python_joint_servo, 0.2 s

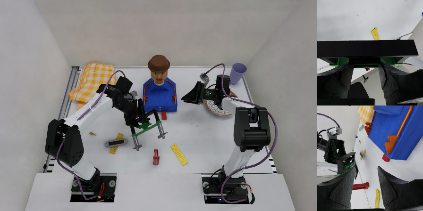R joints 1 105 63 9 -67 33, 392 -132 149, 29 93 -21, 33 -31 -89, 46. L joints -24 94 76 -56 31 -40, 251 78 151, 0 -56 -83, 21 -81 54, 52. Camera -139 -17 935, 53 2 -85, 1 -100 -2
right.servo_j([0.024, 1.839, 1.093, 0.154, -1.176, 0.578])
right.gripper.move(0.046)
left.servo_j([-0.417, 1.646, 1.325, -0.982, 0.541, -0.692])
left.gripper.move(0.052)

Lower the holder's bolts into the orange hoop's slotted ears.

right.servo_j([0.023, 1.852, 1.097, 0.295, -1.241, 0.632])
right.gripper.move(0.048)
left.servo_j([-0.421, 1.638, 1.326, -0.893, 0.440, -0.669])
left.gripper.move(0.011)
